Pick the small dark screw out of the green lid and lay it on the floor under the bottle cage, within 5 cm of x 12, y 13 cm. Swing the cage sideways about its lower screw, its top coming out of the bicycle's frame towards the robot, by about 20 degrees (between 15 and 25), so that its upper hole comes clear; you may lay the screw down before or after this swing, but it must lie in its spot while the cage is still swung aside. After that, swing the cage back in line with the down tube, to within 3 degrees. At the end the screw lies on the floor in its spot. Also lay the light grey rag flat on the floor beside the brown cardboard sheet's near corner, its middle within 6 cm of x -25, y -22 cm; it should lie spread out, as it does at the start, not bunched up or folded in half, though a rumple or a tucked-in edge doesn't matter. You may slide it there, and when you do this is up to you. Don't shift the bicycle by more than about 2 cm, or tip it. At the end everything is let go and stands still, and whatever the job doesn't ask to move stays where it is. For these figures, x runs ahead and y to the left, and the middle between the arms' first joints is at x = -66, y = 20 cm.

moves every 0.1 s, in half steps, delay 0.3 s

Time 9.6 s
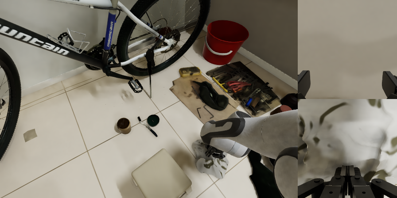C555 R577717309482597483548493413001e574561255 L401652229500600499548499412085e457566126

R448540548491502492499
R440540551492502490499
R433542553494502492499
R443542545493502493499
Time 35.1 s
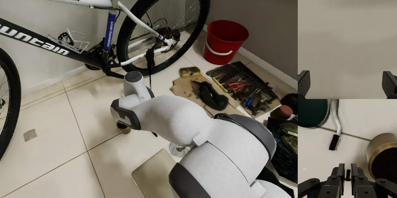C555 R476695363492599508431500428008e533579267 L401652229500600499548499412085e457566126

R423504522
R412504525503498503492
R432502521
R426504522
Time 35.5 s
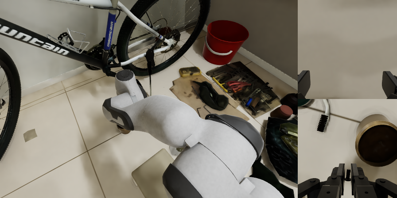C555 R465693365490599510432501427008e529582268 L401652229500600499548499412085e457566126

R422506523502498504492
R411504527
R426502522
R425514523502500504492
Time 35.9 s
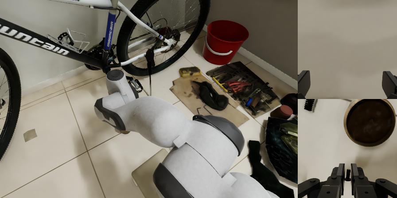C555 R455694368490599511433501426008e524588271 L401652229500600499548499412085e457566126

R422524523
R413532527502498504492
R432524521
R441540520
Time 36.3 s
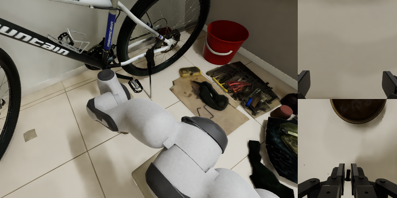C555 R444696370489599513433502426008e520596273 L401652229500600499548499412085e457566126

R450556516
R454564515
R461550513
R462546512
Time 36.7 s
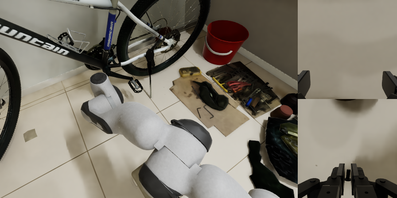C555 R436703372489598514434503425008e515605276 L401652229500600499548499412085e457566126

R465538511500500506492
R466530510499500507492
R471518508499502507492
R476514508499502507492
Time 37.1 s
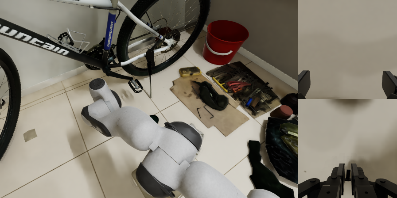C555 R432713373490599513434503425008e513614279 L401652229500600499548499412085e457566126

R480510507499502507492
R483510506499500507492
R485506505499500507492
R485504505500500508492
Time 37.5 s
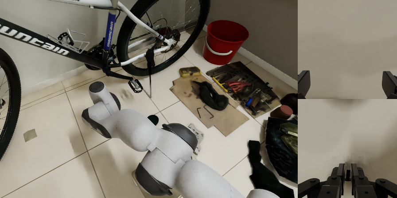C555 R431718373490599513434503425008e512619280 L401652229500600499548499412085e457566126

R482504505500500508492
R482502505500500508492
R483502504499500507492
R482500505500500508492
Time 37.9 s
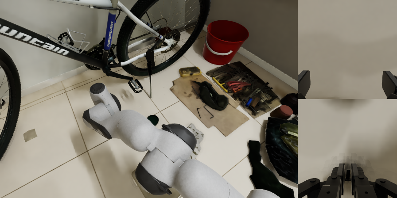C555 R431721373490599513434503425008e512621280 L401652229500600499548499412085e457566126

R482498505500500508492
R482498505500500508492
R482498505500500508518
R482498505500500508518
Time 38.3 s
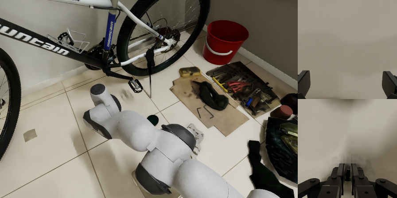C555 R431722373490599513434503425008e512621280 L401652229500600499548499412085e457566126

R482498505500500508518
R483498504499500507508
R485498502
R487498502
